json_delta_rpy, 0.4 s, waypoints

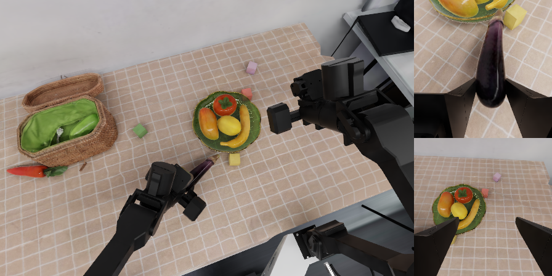R 353 -299 254, 65 0 -76, 2 -100 1, 85. L 290 19 62, 31 -49 -82, -86 -51 -2, 36. Camera 146 2 756, 36 -13 -93, -33 -94 0

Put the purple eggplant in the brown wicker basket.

{"right": {"position": {"x": 0.1, "y": 0.0, "z": 0.2}, "rotation": {"roll": 0.0, "pitch": -0.1, "yaw": 0.0}, "grip": 1.00}, "left": {"position": {"x": 6.1, "y": 6.8, "z": 24.5}, "rotation": {"roll": 0.0, "pitch": -0.1, "yaw": -0.3}, "grip": 0.00}}
